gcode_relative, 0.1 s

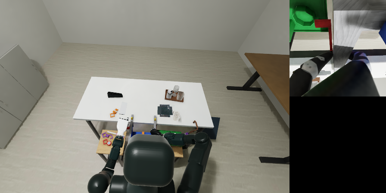R 441 -72 9, 61 9 -79, -8 100 5, 21, tips 7 77 187, 24 119 186, 7 87 132, -14 98 127, -34 112 121. L 497 183 86, 73 -19 -66, 68 4 74, 43, tips 9 94 188, 0 141 196, 15 94 146, 37 102 140, 57 114 132. Camera -41 1 1134, 62 4 -78, 10 -99 2

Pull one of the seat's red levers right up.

T1 G91 G1 X-0.7 Y0.0 Z-0.1 A0.0 B0.0 C0.0 S0.0
T2 G91 G1 X2.6 Y1.0 Z5.9 A-0.2 B-0.9 C0.4 S40.3
